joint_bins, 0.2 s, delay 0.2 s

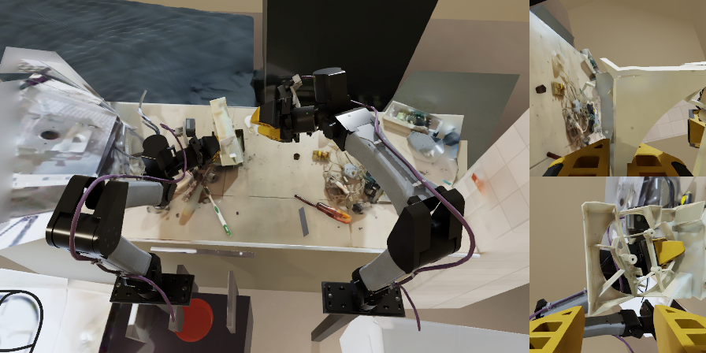R joints 24 87 80 -24 -56 48, 308 10 335, 9 95 -29, 25 -30 -92, 43. L joints -7 85 28 57 49 -72, 344 110 214, 55 -83 -1, -24 -17 96, 5. Camera -193 -21 877, 55 2 -84, 5 -100 1

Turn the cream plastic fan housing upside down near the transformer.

131 127 125 135 130 133 118 128 128 128 128 128 128 2
